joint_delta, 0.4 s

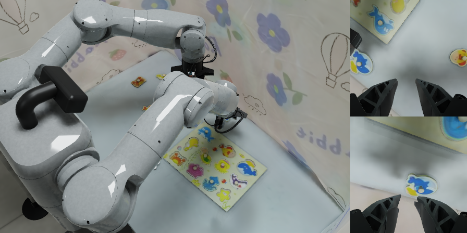R joints 16 -102 -82 -64 -11 -12 -4, 610 -14 60, 47 21 -86, -40 92 0, 26. L joints -9 -71 26 -58 -16 -12 -74, 535 118 128, -1 -2 -100, -69 72 -1, 26. Camera -77 -540 1112, 39 48 -79, 77 -63 0

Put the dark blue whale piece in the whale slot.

R452485503578489470496501 L494497513500496499504501
